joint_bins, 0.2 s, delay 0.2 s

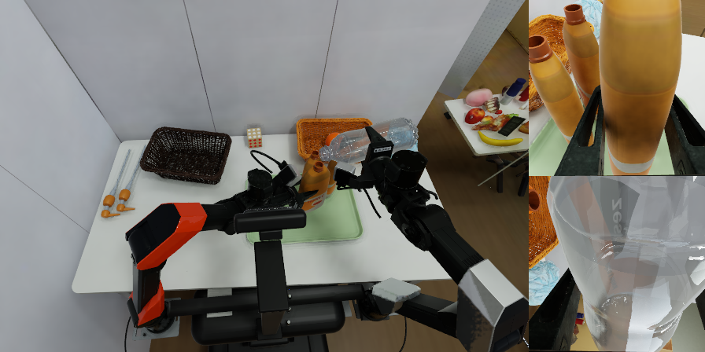R joints 21 67 -60 2 -15 -89, 301 -264 341, 98 9 -17, 17 4 99, 73. L joints -60 111 -69 -35 -8 4, 263 -136 212, 38 -91 -18, -92 -38 0, 37. Camera -131 -7 863, 56 0 -83, -4 -100 -2

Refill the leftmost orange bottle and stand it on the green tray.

125 127 139 123 136 159 88 128 128 128 128 128 128 0
